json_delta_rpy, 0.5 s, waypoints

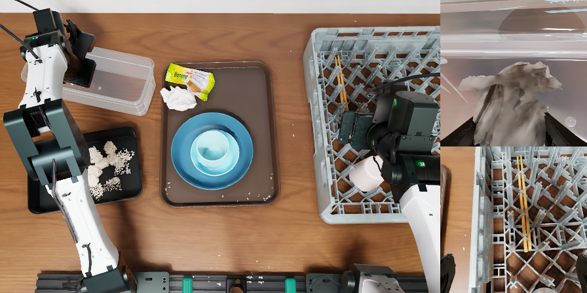R 341 -264 202, 69 -2 -72, -4 -100 -1, 91. L 533 415 41, 31 10 -95, -21 -96 -17, 42. Camera 28 34 907, 33 1 -94, 1 -100 -1

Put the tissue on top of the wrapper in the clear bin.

{"right": {"position": {"x": -0.1, "y": 0.0, "z": -0.1}}, "left": {"position": {"x": 0.4, "y": 0.2, "z": 3.2}, "rotation": {"roll": 0.1, "pitch": -0.2, "yaw": 0.0}, "grip": 0.63}}
